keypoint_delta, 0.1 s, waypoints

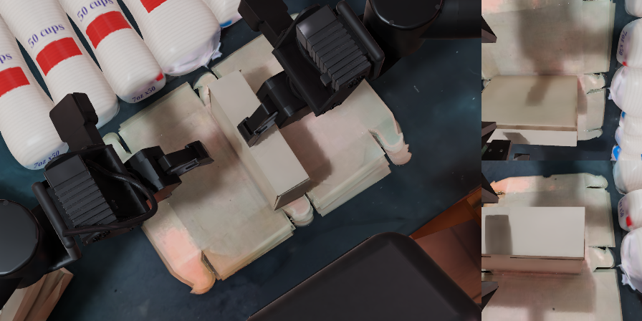R 42 911 241, -27 95 -17, 79 32 52, 79. L -75 903 173, 47 83 30, 70 -56 45, 80. Camera 1074, 0 98 20, 100 0 0

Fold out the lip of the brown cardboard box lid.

R528517518474471486474501482 L511504506502500500494504496
